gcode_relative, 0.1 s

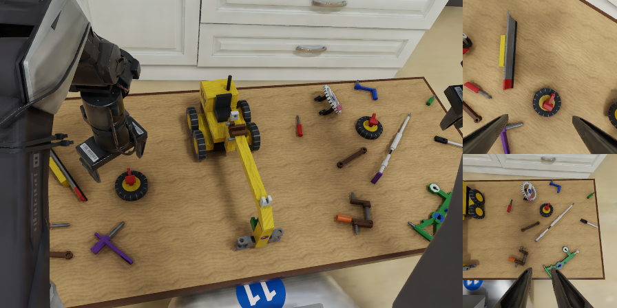R 282 -330 542, 11 0 -99, 0 -100 0, 26. L 365 246 390, 1 0 -100, 54 -84 0, 85. Camera -39 181 992, 54 -20 -81, -19 -97 12

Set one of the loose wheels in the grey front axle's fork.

T2 G91 G1 X1.1 Y-2.7 Z-7.7 A0.1 B-0.3 C0.8 S85.8
